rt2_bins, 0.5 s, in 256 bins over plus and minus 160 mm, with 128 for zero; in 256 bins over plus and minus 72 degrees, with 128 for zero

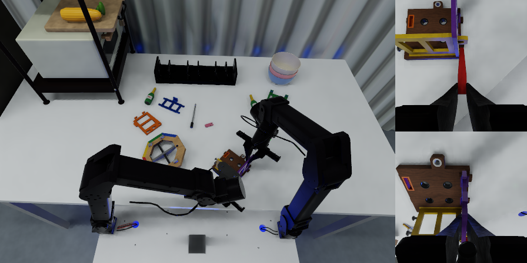R 221 -184 88, -32 25 -91, -65 -76 1, 6. L 107 -96 77, 37 -35 -86, -67 -74 1, 11. Camera -171 4 853, 56 1 -83, 2 -100 1

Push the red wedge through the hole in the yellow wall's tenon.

0 128 128 128 128 128 128 255 128 128 128 128 128 129 255
